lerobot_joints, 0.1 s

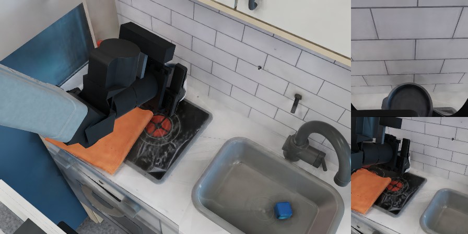R joints -1 104 42 39 0 0, 463 -9 109, 93 -2 -37, -2 -100 -1, 59. Camera 113 -278 638, 46 33 -82, 58 -81 0
{"j1.pos": -1.3, "j2.pos": 103.6, "j3.pos": 42.4, "j4.pos": 39.4, "j5.pos": -0.3, "j6.pos": 0.4, "grip.pos": 79}

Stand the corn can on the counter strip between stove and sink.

{"j1.pos": -1.3, "j2.pos": 101.6, "j3.pos": 42.3, "j4.pos": 36.4, "j5.pos": -0.3, "j6.pos": -0.1, "grip.pos": 68}
